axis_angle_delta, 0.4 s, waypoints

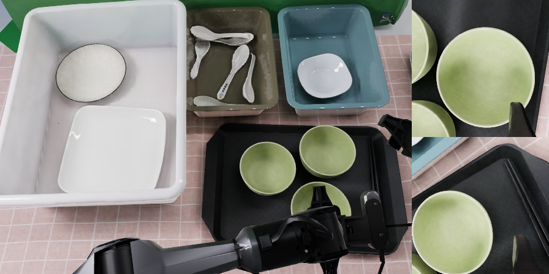R 315 -326 182, 34 2 -94, -50 -84 -20, 27. L 157 -178 160, 23 -28 -93, -97 -8 -22, 28. Camera -1 -1 882, 43 6 -90, 2 -100 -5

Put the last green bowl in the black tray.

right position: 0.0 0.0 0.0; rotation: 0.48 -0.66 0.58 0.1; gripper: 2.8
left position: -0.4 -0.1 -0.2; rotation: 0.41 0.61 -0.67 0.9; gripper: 2.8
